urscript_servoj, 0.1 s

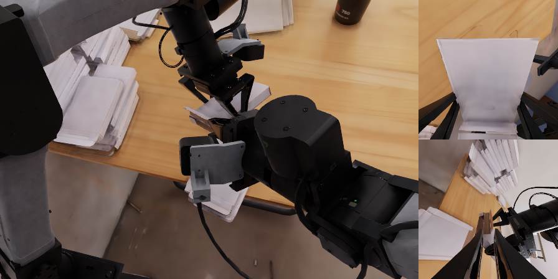R joints 57 88 47 16 1 -62, 250 69 164, 50 75 -44, 60 7 80, 21. L joints -26 123 108 -80 24 10, 327 74 115, -25 -34 -91, -51 -75 42, 86. Camera 40 -10 558, 43 19 -88, 23 -97 -10
servoj([0.9875, 1.5436, 0.8195, 0.2709, 0.0104, -1.0897]) # right
rq_move(200) # right
servoj([-0.4559, 2.1492, 1.8921, -1.3999, 0.4263, 0.1666]) # left
rq_move(31) # left

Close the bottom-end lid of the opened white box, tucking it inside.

servoj([0.9879, 1.5436, 0.8204, 0.2709, 0.0110, -1.0897]) # right
rq_move(204) # right
rq_move(38) # left
